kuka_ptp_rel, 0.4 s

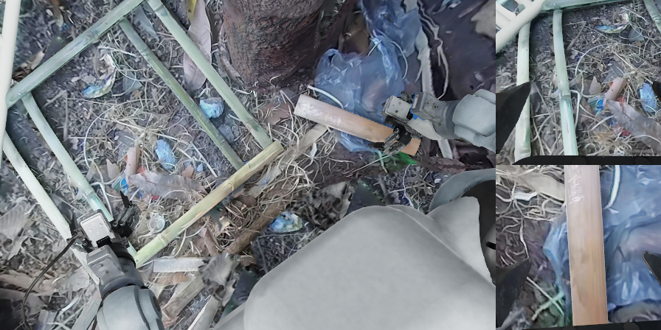R joints -109 35 28 94 26 -9 -19, 218 -384 82, 41 28 -87, 56 -83 0, 97. L joints 93 -71 -25 -115 -17 29 -5, 406 206 217, 78 -12 -62, -14 -99 2, 101. Camera 115 47 1452, 14 -10 -98, -59 -81 0

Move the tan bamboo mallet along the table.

R: PTP_REL {A1 9.14, A2 3.50, A3 -6.44, A4 -6.09, A5 -3.33, A6 -0.01, A7 -0.95}
R: GRIP(79.5)
